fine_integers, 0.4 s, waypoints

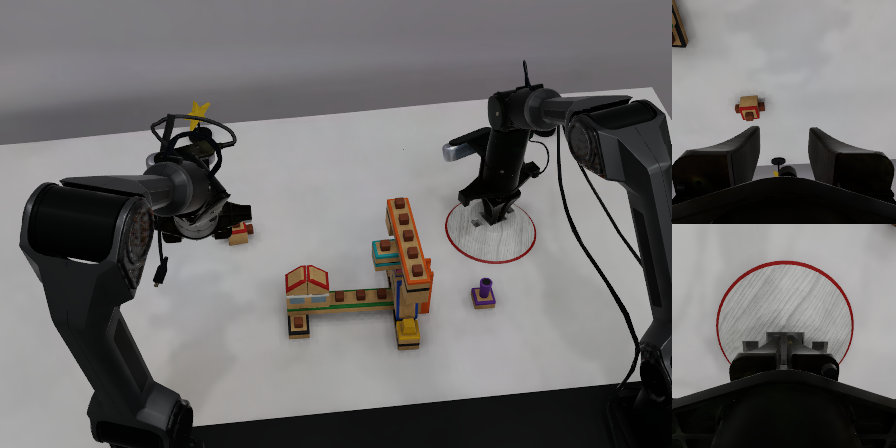R 435 -210 37, -1 0 -100, -38 93 0, 5. L 331 257 172, 52 8 -85, -5 100 6, 39. Camera -489 151 1047, 68 -7 -73, -11 -99 0
43527,-21041,3683,6037,-30700,21,503,33129,25673,17223,-476,25927,993,3918

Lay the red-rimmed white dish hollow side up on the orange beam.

43518,-21042,2955,5955,-30871,58,448,33217,25751,17249,-459,25910,1015,3790
